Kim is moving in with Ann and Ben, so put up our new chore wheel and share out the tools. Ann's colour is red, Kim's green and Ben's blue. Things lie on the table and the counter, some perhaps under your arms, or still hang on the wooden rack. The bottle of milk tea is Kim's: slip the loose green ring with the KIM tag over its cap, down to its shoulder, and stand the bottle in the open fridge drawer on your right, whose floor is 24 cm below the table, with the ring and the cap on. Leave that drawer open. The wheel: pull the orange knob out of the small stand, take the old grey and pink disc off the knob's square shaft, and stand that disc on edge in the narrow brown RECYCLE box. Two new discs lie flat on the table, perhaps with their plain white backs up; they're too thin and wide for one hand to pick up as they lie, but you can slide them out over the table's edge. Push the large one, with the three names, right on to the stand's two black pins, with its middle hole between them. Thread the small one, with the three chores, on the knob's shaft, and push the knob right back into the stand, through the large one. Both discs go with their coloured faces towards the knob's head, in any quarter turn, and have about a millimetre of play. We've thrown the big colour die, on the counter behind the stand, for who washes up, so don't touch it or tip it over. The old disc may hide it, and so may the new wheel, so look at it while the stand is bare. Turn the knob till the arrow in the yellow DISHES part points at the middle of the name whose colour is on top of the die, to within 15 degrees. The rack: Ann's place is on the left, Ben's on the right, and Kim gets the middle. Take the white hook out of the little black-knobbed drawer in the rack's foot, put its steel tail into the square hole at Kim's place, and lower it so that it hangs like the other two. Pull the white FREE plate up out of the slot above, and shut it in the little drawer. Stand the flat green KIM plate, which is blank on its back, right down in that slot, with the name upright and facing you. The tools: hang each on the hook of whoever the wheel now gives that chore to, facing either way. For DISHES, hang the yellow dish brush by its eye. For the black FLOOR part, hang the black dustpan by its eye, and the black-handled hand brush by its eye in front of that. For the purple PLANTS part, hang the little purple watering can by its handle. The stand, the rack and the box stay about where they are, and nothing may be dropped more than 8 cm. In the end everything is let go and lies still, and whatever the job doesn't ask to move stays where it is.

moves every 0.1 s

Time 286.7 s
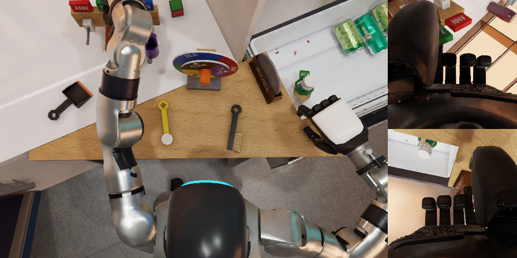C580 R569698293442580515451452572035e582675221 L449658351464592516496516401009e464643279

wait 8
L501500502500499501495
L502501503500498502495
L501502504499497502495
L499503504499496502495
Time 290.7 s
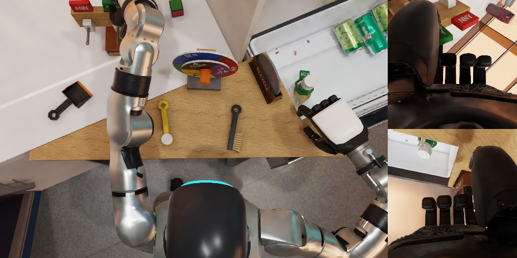C580 R569698293442580515451452572035e582675221 L451661352462591514499515401009e468643280

L498501500500499494495
L499501500500500493495
L498500499500500493495
L498500499500499493495
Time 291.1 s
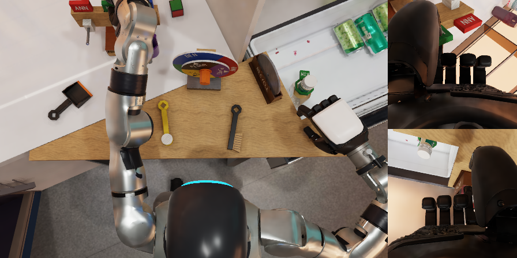C580 R569698293442580515451452572035e582675221 L451662353468594514500515401009e468642280

L498501499499499495495
L498503500499499497495
L498505500
L499506500498500499495
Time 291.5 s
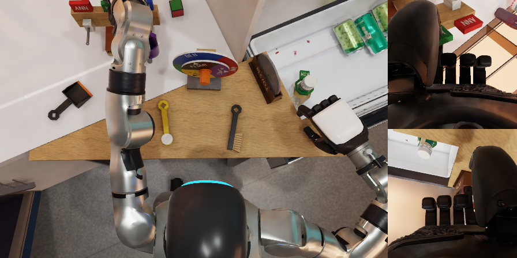C580 R569698293442580515451452572035e582675221 L450662353471595514501515401009e469640279

L499506500
L499506500
L499506500
L499505500e497504501
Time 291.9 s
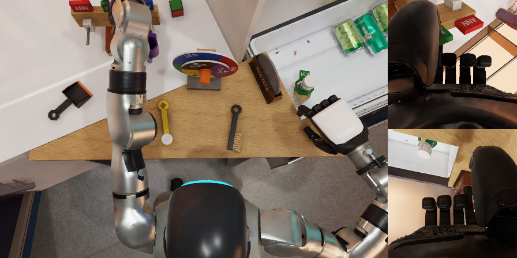C580 R569698293442580515451452572035e582675221 L450662353472595514501514401009e470639279

L499505499e496505502
L499504499e496505502
L499504499
L499503499
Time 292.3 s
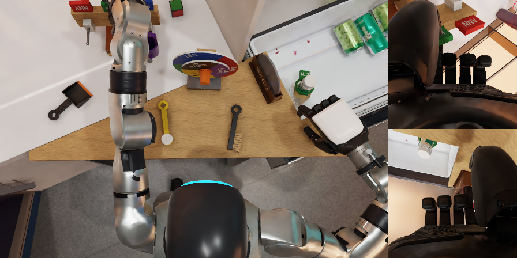C580 R569698293442580515451452572035e582675221 L450663353472595513501514401009e470639279

L499503499
L499502499
L499502499
L499502499
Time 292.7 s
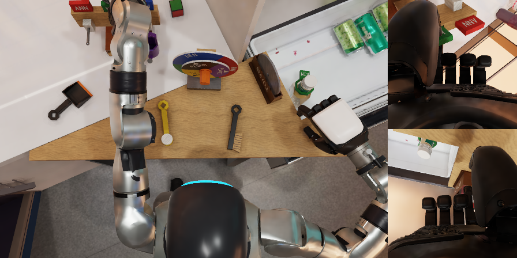C580 R569698293442580515451452572035e582675221 L450663353472595513501514401009e470640279

hold
hold
hold
hold
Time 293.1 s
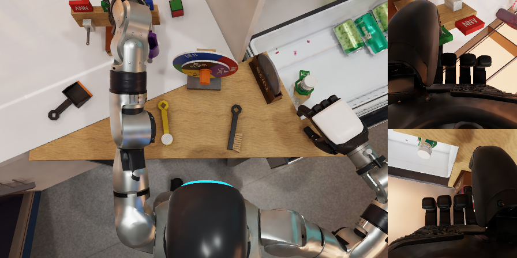C580 R569698293442580515451452572035e582675221 L450663353472595513501514401008e470640279

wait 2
L500501500500499499519
L500501500500499499519
L500501500500500499511
L501495501502500500505
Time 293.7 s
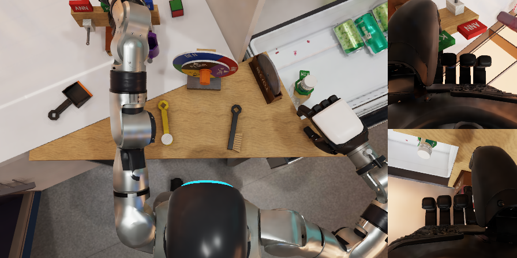C580 R569698293442580515451452572035e582675221 L450665352472595511502512401016e469640279

L501493501
L501493501
L501493502
L501494502
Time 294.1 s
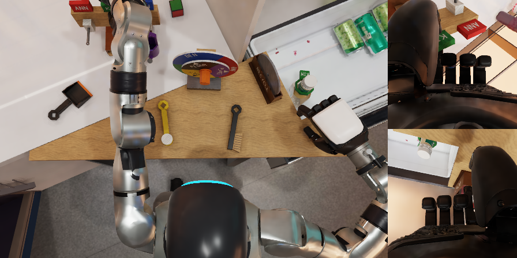C580 R569698293442580515451452572035e582675221 L450665352472595511502512401017e469641279

L500496501
L501497502
L502497502
hold
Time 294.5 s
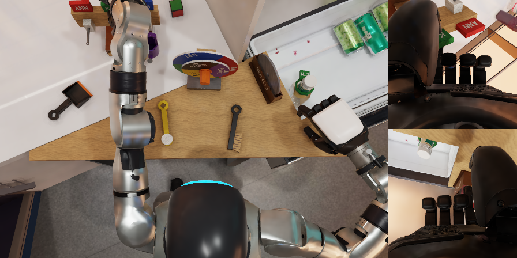C580 R569698293442580515451452572035e582675221 L450664352472595512502513401017e469641279

hold
L502499500
hold
L501493499503501500519
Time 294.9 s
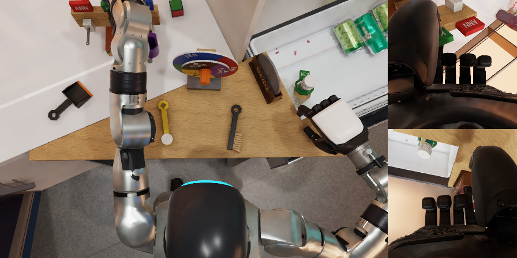C580 R569698293442580515451452572035e582675221 L450663352472595513502514401020e469642280

L499490498505500500519
L500479497511499501520
L502472495514498502513
L505471494517495504510
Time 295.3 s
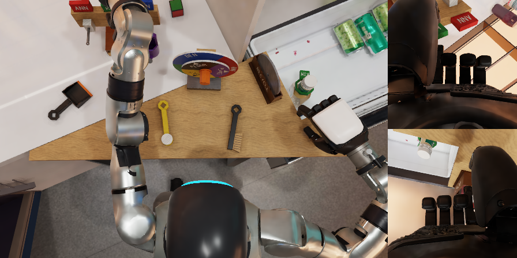C580 R569698293442580515451452572035e582675221 L451658352470593524502525403040e465649281

L508472493519493506506
L509476492521495507506
L511480491522499507505
L511484490522503505505e480524497
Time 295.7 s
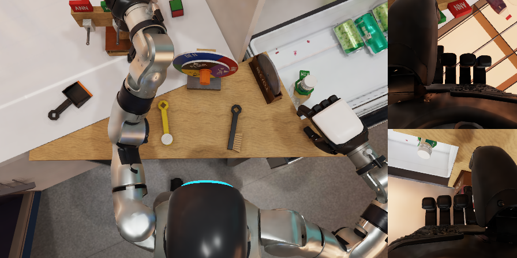C580 R569698293442580515451452572035e582675221 L456651350462582544501547412043e463658281

L509485489522506503500e476522494
L510491489521509500505
L516496490520512499505
L510494489520512497505
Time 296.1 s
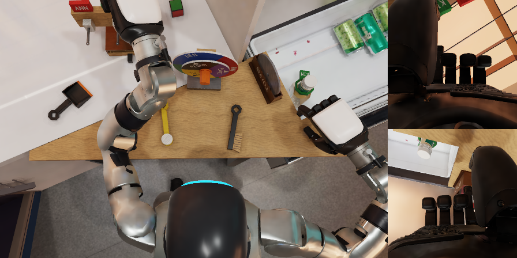C580 R569698293442580515451452572035e582675221 L461650347468568566489566426045e455667278

L505491488521511496505
L503492487521511494505e477523482
L501492487521511492505e477522480
L500495487519512491505
